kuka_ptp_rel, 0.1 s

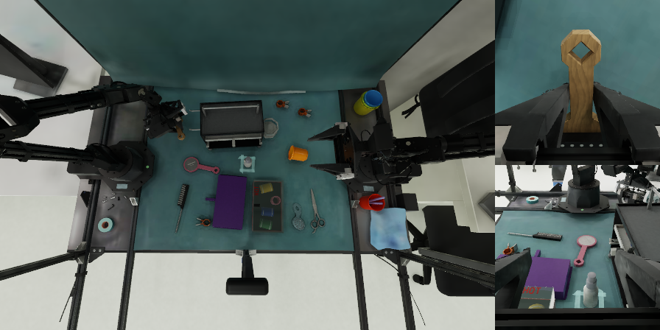R joints 1 -55 70 -2 -9 1, -8 -182 271, -3 99 -11, 100 3 2, 67. L joints 50 -13 52 -23 51 129, 142 268 71, -16 -26 -95, -45 88 -16, 17. Camera -154 5 783, 21 -1 -98, 1 -100 1

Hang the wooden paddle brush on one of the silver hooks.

L: PTP_REL {A1 2.18, A2 -0.41, A3 0.38, A4 -3.32, A5 0.80, A6 1.19}
L: GRIP(0.0)
